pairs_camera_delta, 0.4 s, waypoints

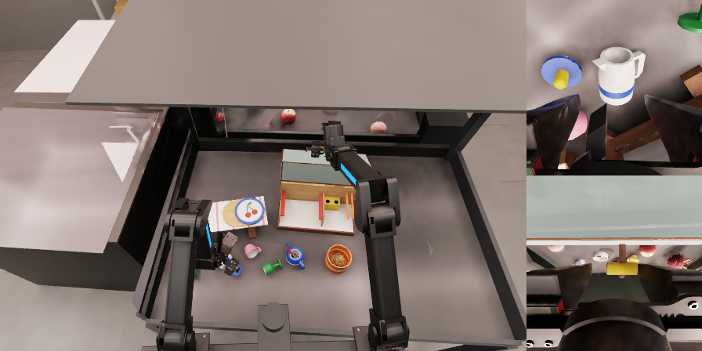R 243 -98 1130, 10 -17 98, -99 -8 9, 59. L -155 321 1181, 10 24 96, -85 -48 21, 67. Camera 1219, -2 -57 -82

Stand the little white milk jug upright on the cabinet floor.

R: position x=-5 y=-2 z=-1 rotation rx=+0.3 ry=-0.8 rz=-0.6 grip=+1 | L: position x=+0 y=-1 z=+1 rotation rx=+0.2 ry=+0.0 rz=+0.1 grip=-1
